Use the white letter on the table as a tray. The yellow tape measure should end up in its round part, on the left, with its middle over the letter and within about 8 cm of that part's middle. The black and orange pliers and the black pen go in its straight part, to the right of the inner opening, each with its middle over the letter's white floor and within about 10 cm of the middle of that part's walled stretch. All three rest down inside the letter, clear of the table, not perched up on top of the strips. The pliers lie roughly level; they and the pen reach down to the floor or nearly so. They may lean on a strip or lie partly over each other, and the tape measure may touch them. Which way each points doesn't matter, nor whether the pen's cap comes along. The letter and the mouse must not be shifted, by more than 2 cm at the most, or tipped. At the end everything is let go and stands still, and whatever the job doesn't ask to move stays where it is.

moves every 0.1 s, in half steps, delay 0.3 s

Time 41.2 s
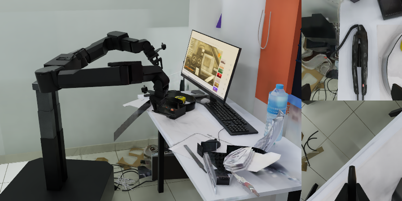C521 R508672660485598515549495587008e463597612 L516638769552584517525504403085e438594809

R506460562505506491493e503484531
R504472558507508495493e504490529
R516464544499516489493
R512452567509514489493
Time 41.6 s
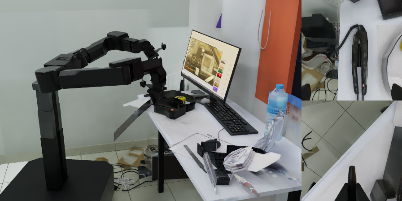C521 R506666672489598518553491584008e464598616 L516638769552584517525504403085e438594809

R505466563511508496493e504494527
R512472539502510494493e500478528
R519468524499512492493
R522466523500510490493
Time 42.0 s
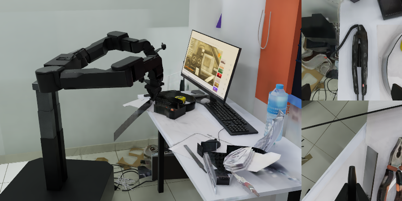C521 R504663683492597521558487580008e466601620 L516638769552584517525504403085e438594809

R516466528504508493493
R519468521500508490493e487436528
R520468511498508490493e483426530
R524464496490504487493
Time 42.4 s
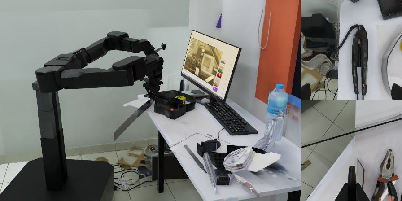C521 R503663690492597523562486578008e466601624 L516638769552584517525504403085e438594809

R518462510499504489493
R517468514500504490493e486448527
R517466511498504490493e482440532
R520464498492504488493
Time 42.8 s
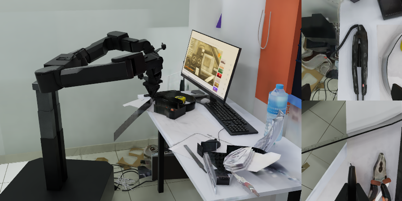C521 R502662693493597525564485575008e465594628 L516638769552584517525504403085e438594809

R519466502496502489493
R518472497498502490493
R520472498498502490493
R520470498498502490493
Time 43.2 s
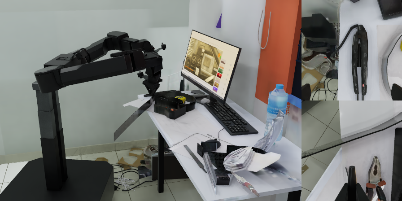C521 R502661695494596526565484574008e464590631 L516638769552584517525504403085e438594809

R518470497498502490493
R513474500498500493493
R508486499
R507496501
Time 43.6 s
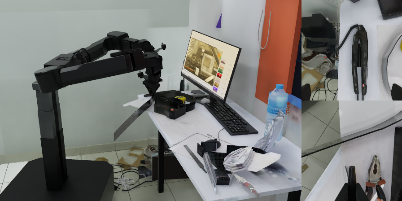C521 R503660695495597525565484574008e464589631 L516638769552584517525504403085e438594809

R504498498
R504496498
hold
hold
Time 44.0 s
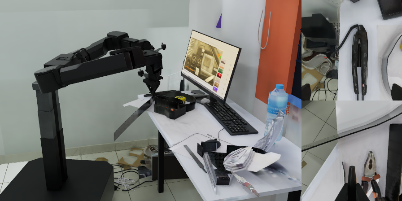C521 R504658696497597525565483574008e463588632 L516638769552584517525504403085e438594809

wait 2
R503508521499512502493
R507518539497522503493
R510538550493528502493
R512548549493532505493
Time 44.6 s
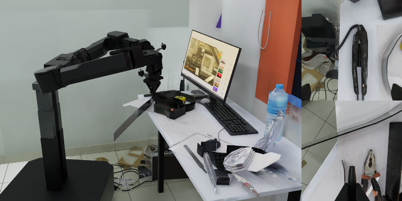C521 R504658696498597525566483573008e463587634 L516638769552584517525504403085e438594809

R514542524492522501493
R511550509497510500493
R503562500e519554490
R500570497499504504493e524564483
